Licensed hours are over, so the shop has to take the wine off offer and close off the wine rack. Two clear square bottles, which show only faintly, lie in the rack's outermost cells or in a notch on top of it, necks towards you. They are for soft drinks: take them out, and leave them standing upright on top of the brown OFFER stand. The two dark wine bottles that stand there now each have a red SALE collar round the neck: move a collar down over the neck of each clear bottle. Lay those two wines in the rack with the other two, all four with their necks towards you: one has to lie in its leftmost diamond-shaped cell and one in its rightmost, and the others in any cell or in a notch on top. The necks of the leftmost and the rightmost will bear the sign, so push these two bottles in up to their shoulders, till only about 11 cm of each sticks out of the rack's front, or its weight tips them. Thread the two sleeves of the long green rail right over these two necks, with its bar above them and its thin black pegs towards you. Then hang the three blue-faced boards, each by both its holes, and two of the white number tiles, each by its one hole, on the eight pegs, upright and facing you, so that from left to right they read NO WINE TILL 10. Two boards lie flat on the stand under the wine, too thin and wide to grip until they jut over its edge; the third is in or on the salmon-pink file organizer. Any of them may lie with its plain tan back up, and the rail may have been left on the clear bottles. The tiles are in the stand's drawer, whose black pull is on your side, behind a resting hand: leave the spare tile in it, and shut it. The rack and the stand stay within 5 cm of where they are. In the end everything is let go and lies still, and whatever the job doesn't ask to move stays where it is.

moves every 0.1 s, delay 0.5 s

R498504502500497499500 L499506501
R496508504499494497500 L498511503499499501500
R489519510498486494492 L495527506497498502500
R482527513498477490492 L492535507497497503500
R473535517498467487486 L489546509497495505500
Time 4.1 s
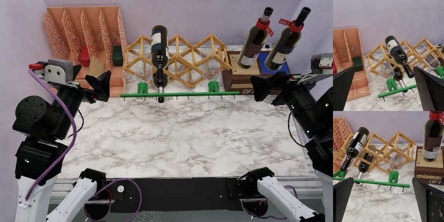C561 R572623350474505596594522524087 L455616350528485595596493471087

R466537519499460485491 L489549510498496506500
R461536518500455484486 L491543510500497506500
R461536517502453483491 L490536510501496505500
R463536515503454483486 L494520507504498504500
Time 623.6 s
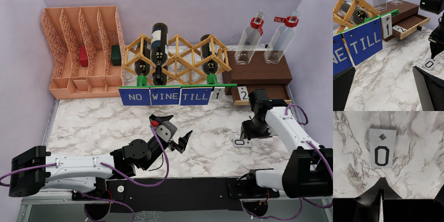C561 R584720341514599500504500400000 L517674338567491574574500433086

R501497500
R501498500
hold
hold
hold
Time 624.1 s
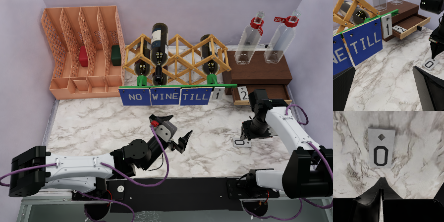C561 R585720341514599500504500400000 L517674338567491574574500433086

R498499500500500500516
R497499500500500500516
R496498500500500500532
R495498501500501500519
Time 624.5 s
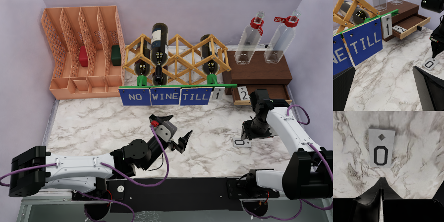C561 R585719341514599501505500400000 L517674338567491574574500433086

R494497501500501500529
R493497501500501500517
R494498500500501500516
R495500500500502500506
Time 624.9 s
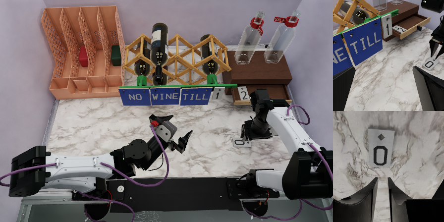C561 R585719341514599500505500400020 L517674338567491574574500433086

R496500500
R497501500
R497501500
R497501500
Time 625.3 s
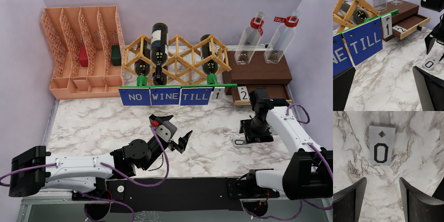C561 R584718341514599501506500400050 L517674338567491574574500433086

R497501500
R497501500
R497501500
R497501500
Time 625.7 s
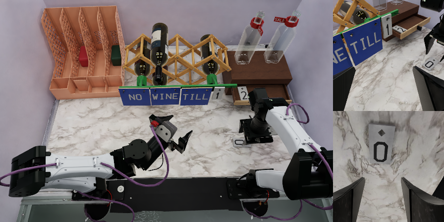C561 R584718341514599500505500400053 L517674338567491574574500433086

R498501500
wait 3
R501510497498502500500
R503519495496504500500
R504528496496506500500
